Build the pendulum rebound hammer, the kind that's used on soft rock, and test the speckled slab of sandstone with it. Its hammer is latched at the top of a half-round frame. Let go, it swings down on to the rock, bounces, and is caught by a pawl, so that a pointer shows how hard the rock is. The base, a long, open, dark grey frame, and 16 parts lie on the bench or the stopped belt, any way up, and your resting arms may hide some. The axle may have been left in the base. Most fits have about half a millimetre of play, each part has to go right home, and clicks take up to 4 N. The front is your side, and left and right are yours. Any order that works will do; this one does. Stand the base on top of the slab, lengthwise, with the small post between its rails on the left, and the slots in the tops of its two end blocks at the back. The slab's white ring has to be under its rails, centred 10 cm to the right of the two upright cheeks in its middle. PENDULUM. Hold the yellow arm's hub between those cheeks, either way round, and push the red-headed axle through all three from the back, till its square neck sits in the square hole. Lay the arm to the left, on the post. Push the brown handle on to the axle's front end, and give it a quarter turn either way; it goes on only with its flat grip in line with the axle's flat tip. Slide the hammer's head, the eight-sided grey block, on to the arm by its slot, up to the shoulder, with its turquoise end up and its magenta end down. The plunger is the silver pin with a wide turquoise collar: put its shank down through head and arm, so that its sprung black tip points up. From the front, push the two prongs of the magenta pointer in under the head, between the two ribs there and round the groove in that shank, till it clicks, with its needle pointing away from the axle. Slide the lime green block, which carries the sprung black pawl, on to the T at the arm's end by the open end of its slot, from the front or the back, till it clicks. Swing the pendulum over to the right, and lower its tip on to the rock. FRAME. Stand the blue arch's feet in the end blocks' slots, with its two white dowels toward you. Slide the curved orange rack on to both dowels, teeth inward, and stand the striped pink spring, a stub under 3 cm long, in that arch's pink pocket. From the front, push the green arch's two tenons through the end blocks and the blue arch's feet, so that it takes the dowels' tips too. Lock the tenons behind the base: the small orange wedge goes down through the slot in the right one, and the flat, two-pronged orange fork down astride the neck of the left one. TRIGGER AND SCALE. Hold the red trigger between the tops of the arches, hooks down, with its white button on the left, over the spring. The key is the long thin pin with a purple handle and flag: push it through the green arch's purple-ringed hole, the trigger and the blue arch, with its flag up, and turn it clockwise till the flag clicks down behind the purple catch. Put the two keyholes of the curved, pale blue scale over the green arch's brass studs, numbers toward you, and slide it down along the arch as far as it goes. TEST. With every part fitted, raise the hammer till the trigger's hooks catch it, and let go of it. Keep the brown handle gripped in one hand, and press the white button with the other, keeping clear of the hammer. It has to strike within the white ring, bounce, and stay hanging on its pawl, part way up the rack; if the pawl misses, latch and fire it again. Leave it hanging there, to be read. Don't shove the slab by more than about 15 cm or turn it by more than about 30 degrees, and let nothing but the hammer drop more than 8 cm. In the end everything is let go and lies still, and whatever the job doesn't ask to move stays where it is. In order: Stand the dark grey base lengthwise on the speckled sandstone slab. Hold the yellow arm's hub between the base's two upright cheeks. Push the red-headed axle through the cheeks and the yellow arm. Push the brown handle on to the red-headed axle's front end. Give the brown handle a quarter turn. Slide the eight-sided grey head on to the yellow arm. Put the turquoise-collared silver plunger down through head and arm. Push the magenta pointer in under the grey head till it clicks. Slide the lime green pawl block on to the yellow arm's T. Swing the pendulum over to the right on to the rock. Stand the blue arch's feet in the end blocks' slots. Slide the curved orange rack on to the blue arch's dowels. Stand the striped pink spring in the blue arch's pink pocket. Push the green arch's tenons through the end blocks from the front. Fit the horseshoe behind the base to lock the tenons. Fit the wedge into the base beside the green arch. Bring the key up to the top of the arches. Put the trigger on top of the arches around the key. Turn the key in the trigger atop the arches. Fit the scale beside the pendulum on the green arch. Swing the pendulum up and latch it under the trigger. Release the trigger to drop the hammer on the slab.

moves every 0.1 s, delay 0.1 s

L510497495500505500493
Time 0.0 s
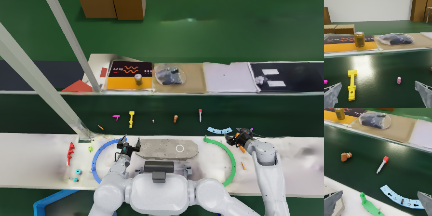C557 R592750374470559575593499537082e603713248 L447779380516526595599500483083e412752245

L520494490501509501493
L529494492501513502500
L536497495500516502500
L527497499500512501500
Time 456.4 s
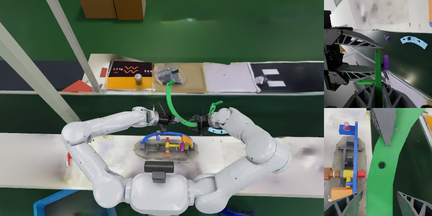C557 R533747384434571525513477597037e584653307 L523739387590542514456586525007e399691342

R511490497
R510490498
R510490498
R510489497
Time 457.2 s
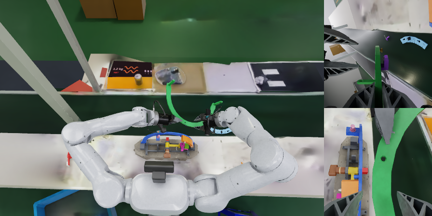C557 R540740381434571525513477597037e586652300 L523739387590542514456586525007e399691342

hold
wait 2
R502500497
R503501495501499500500
R503501492502498500508
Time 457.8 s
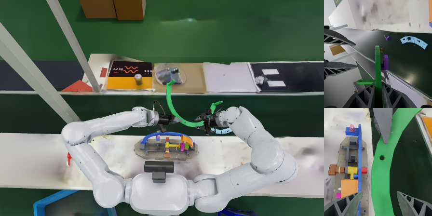C557 R540739380434571526512477596037e586651299 L523739387590542514456586525007e399691342

R503501492501499501508
R502500495514485495505
R500500498527471489500
R498499500531467489500
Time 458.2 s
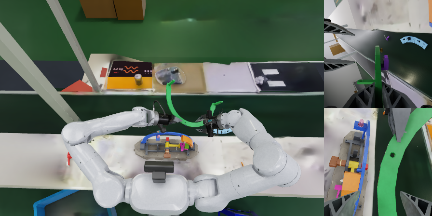C557 R542740378434571526489457590044e589654297 L523739387590542514456586525007e399691342

R497498500531467489500e525522488
R497498500531468490500e535535484
R495495502532467492500
R495495501531467491500
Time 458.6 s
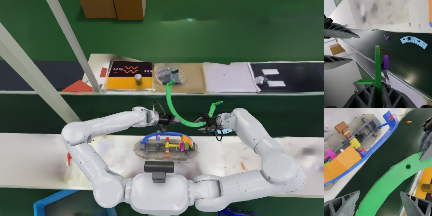C557 R543741378435572525442432545044e599665293 L523739387590542514456586525007e399691342

R494495501532467491500
R494495501532466491500e532571492
R493495501532466492500
R494495501532466492500
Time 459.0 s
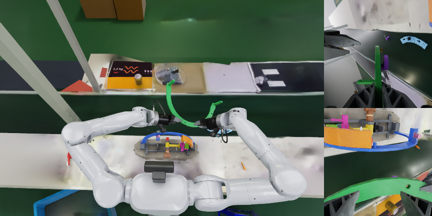C557 R542740378435572526424439480044e609685289 L523739387590542514456586525007e399691342

R496498500532465491500
R499503492523475493500
R501507487514482496500
R499503489507492500500
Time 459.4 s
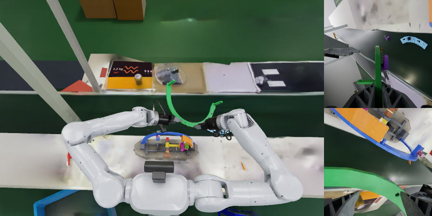C557 R542741377433570525432456441044e612696287 L523739387590542514456586525007e399691342

R500501491504498502500
R502500490506499502500e492444480
R510502488505499499500e490447479
R511507488503499497500
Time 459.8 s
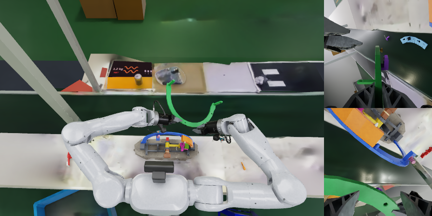C557 R542742373429566527436457436044e611690283 L523739387590542514456586525007e399691342

R505510490503498499500
R503512489503498500500
R503511489503498500500
R503511488503498500500
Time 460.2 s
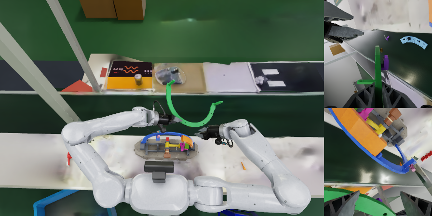C557 R543746369428564528438460433044e609683279 L523739387590542514456586525007e399691342

R504511489504498501500
R504512489504498501500
R503511489503498500500
R503512492503498500500
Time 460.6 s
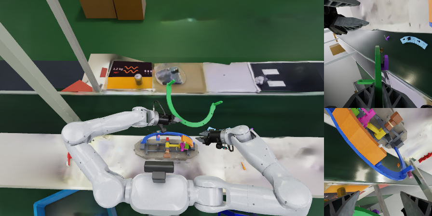C557 R544750365427561530441463428044e608680276 L523739387590542514456586525007e399691342

R504514496504499500500
R504515497504499501500
R503515496503498501500
R503516496503498501500
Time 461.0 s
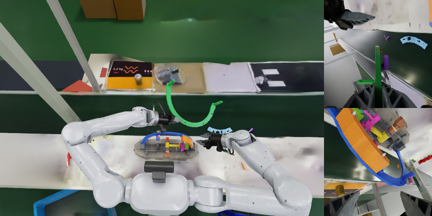C557 R546756364426559532443468425044e608680276 L523739387590542514456586525007e399691342

R503516497504499501500
R504516497504499501500e501500506
R503513497503499501500
R504515497502499501500
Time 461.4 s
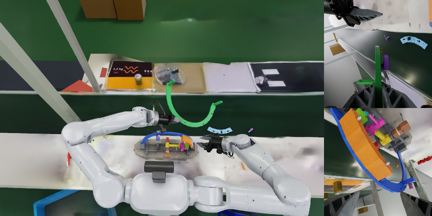C557 R547761363424556534445472422044e608682278 L523739387590542514456586525007e399691342

R504515499503498501500
R504516499504498502500
R503516499504498502500
R503517499503498501500
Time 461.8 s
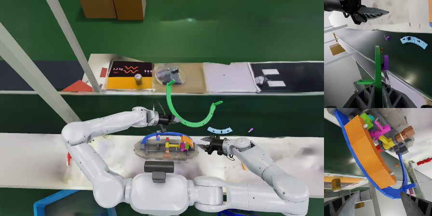C557 R548767363422552535447476419044e610685279 L523739387590542514456586525007e399691342

R503515499504498501500
R503515499504498502500
R503515499503499502500
R502515499503498502500
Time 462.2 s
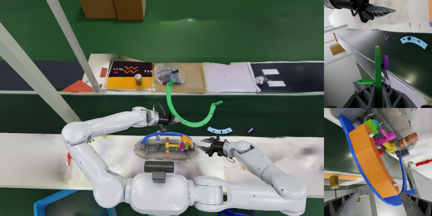C557 R550772363420548536450480416044e611690281 L523739387590542514456586525007e399691342

R503515498503497501500
R503516498503497501500
R503516499503497502500
R503516499503497502500
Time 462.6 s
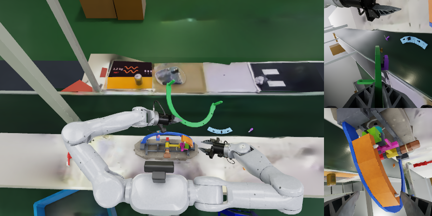C557 R551778363418545535454484413044e612695283 L523739387590542514456586525007e399691342

R503516499503498502500
R503516498503498502500
R502515498503497501500
R502515497503497501500
